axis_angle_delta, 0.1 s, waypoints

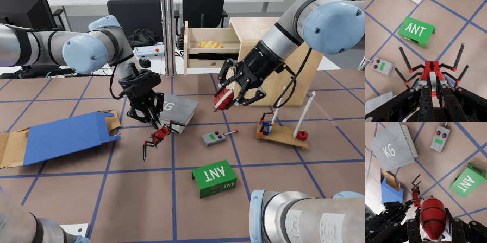R 319 -154 299, 5 56 -83, -68 -59 -44, 45. L 346 44 193, -22 -36 -91, -63 76 -15, 11. Camera -168 -14 644, 76 -4 -65, -5 -100 -1

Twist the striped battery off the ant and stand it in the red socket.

right position: 1.4 -10.6 0.7; rotation: -0.11 0.35 -0.93 12.3; gripper: 0.5
left position: -1.1 3.2 -2.2; rotation: -0.12 -0.51 -0.85 29.1; gripper: 0.0
